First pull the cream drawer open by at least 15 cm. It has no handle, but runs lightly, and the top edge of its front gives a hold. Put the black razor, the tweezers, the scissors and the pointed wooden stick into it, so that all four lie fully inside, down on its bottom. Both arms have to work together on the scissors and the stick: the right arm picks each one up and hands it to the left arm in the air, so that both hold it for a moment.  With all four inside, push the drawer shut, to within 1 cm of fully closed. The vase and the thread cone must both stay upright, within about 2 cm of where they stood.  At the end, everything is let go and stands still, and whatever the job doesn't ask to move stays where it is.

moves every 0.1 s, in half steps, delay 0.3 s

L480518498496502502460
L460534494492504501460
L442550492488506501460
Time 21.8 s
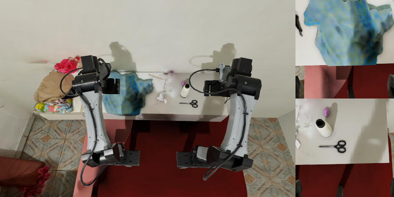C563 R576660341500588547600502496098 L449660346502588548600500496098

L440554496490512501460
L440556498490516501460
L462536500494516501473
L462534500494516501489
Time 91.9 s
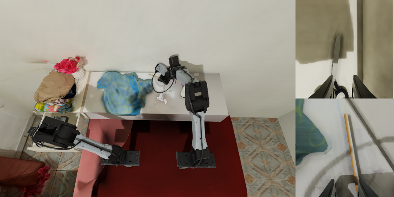C563 R517732406448579534549495587026 L371747316514590541599486498022

R499518506 L480392502503500512500
R499520506 L480402502503502514500
R499520506 L471420507504502518500
R499520506 L480444504502500516500
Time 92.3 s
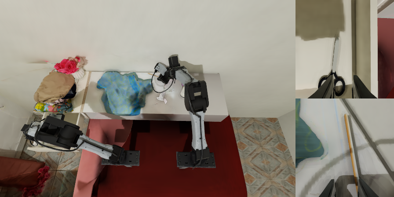C563 R516732407448578535549494587026 L371736316514590541599485498022

R502518502496502498494 L486458503503500512500
R502518500494502497494 L486460503503500510500
R502518498494500497488 L488460503501500510500
R503518494494500497488 L486460503503500512500
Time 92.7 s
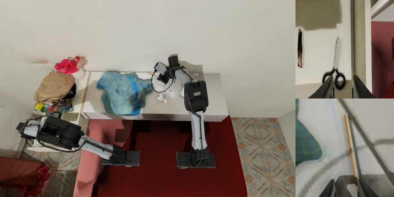C563 R516732409448577536550493586024 L370730316513590541599488497022

R503516492496500500491 L486462503503500510500
R503516490494500499494 L490472503501500508500
R503518486494500499495 L496488502
R501516488494500499500
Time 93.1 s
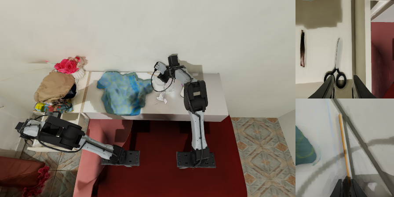C563 R515732410448577537550492586009 L369727316510590542599490497022

R503516488494500499500
R503516488
R501516488
R503500488
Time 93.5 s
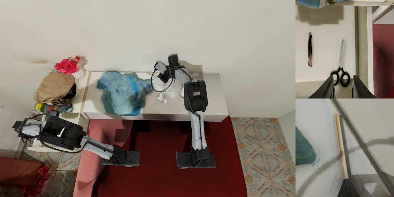C563 R515732410448577537550492586000 L368724316508590542600493497022

R503484488
R514470481
R522460480
R528452485
R523452494
R522446500510500501500
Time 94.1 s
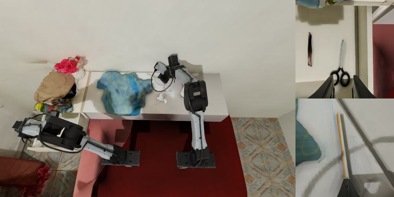C563 R516732407448579533550496587000 L368724316508590542600493497022

R526442503510500501500
R530436505512500499500
R531426511516500500500
R533422513518500500500
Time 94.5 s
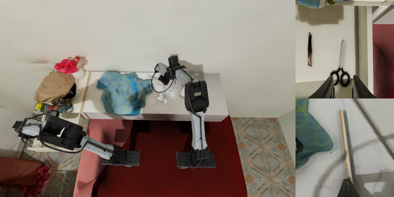C563 R516733403448580529549501587000 L368724316508590542600493497022

R532418517520502500500
R532416519522502502500
R528414523522502502500
R526416527522500500500
